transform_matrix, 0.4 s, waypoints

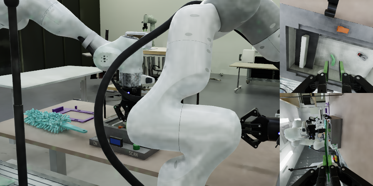R 354 -445 128, -2 100 -10, 1 -10 -100, 5. L 340 -72 64, 0 0 -100, 24 -97 0, 28. Camera -639 -652 458, 85 47 -22, 49 -87 0
right matrix: 1.000 0.005 -0.018 0.354 0.019 -0.097 0.995 -0.445 0.004 -0.995 -0.097 0.128; gripper: 0.005
left matrix: 0.970 0.241 -0.004 0.340 0.241 -0.970 0.003 -0.072 -0.003 -0.003 -1.000 0.064; gripper: 0.028

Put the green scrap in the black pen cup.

right matrix: 1.000 0.006 -0.019 0.354 0.019 -0.097 0.995 -0.445 0.004 -0.995 -0.098 0.128; gripper: 0.000
left matrix: 0.970 0.242 -0.003 0.341 0.242 -0.970 0.002 -0.072 -0.003 -0.002 -1.000 0.043
